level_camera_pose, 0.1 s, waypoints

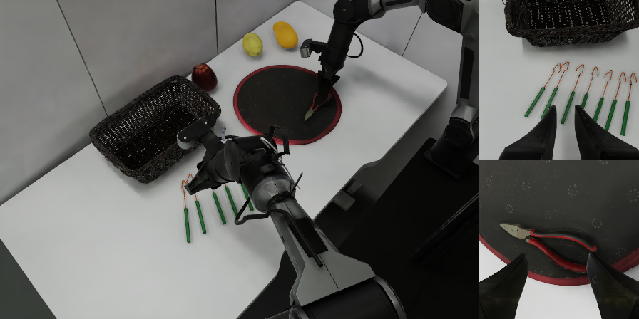R 238 789 757, -16 94 -31, 29 34 90, 61. L -52 639 394, -32 85 42, 77 -3 64, 17. Camera 839, 1 84 55, 100 -1 0
R559697439484594469529534590061 L487660348468585542577497564017

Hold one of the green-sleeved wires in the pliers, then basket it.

R560696440482594469552535578062 L488663356467584544577496564016
